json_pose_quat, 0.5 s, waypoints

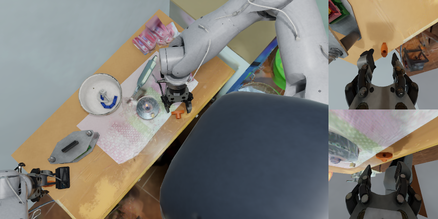R 272 -159 145, -29 31 -90, -72 -69 -1, 68. L 489 334 149, 1 0 -100, -69 73 -1, 45. Camera 198 25 1087, 12 -16 -98, -80 -59 0
{"right": {"position": [0.272, -0.159, 0.145], "rotation": [0.089, -0.897, 0.383, 0.201], "gripper": 0.068}, "left": {"position": [0.489, 0.334, 0.149], "rotation": [0.002, -0.369, 0.929, -0.002], "gripper": 0.045}}

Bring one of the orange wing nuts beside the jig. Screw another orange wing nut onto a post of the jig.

{"right": {"position": [0.269, -0.158, 0.111], "rotation": [0.084, -0.898, 0.378, 0.207], "gripper": 0.026}, "left": {"position": [0.489, 0.337, 0.115], "rotation": [-0.001, -0.369, 0.929, 0.001], "gripper": 0.000}}
